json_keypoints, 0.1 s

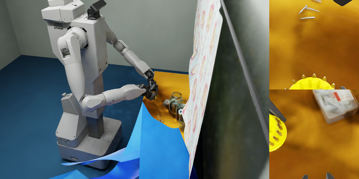R 539 78 120, 34 57 -74, 84 -54 -3, 15. L 521 163 75, 40 -77 -51, -89 -46 0, 45. Base. Camera 885 -1493 1303, -26 78 -56, 95 31 0
{"right": {"points": [497.5, 9.1, 209.3, 524.0, 87.2, 120.4, 553.4, 68.3, 119.5]}, "left": {"points": [473.1, 255.4, 135.8, 491.7, 148.5, 75.2, 549.5, 178.3, 75.2]}, "base": [0.0, 0.0, 0.000]}

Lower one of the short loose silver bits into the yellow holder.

{"right": {"points": [497.6, 11.1, 208.2, 524.6, 80.8, 112.5, 554.3, 57.0, 111.1]}, "left": {"points": [473.0, 255.4, 135.6, 496.0, 150.6, 75.2, 545.1, 176.0, 75.1]}}
